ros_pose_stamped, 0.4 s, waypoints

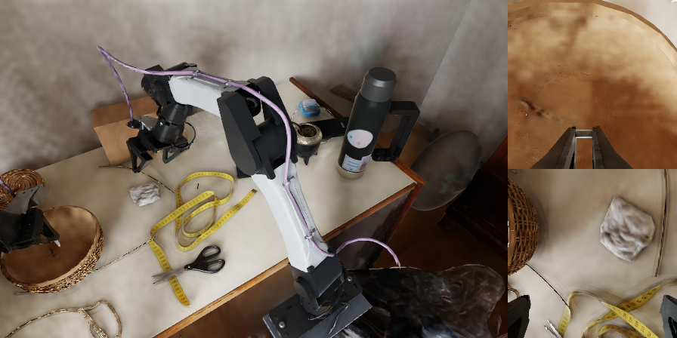R 451 -59 142, 10 50 -86, 37 -82 -44, 89. L 411 203 83, 11 -41 -91, -45 -83 32, 11. Camera -137 16 712, 57 -36 -74, -52 -85 1
right_pose: {position: {x: 0.4511, y: -0.0585, z: 0.1421}, orientation: {x: -0.949, y: -0.169, z: -0.096, w: 0.248}}
right_gripper: {position: 0.0893}
left_pose: {position: {x: 0.4111, y: 0.2029, z: 0.0830}, orientation: {x: 0.952, y: -0.215, z: 0.102, w: 0.192}}
left_gripper: {position: 0.0108}

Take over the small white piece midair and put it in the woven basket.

right_pose: {position: {x: 0.4634, y: -0.0541, z: 0.1120}, orientation: {x: -0.910, y: -0.363, z: -0.094, w: 0.176}}
right_gripper: {position: 0.0896}
left_pose: {position: {x: 0.3999, y: 0.1904, z: 0.0522}, orientation: {x: 0.956, y: -0.204, z: 0.074, w: 0.199}}
left_gripper: {position: 0.0069}
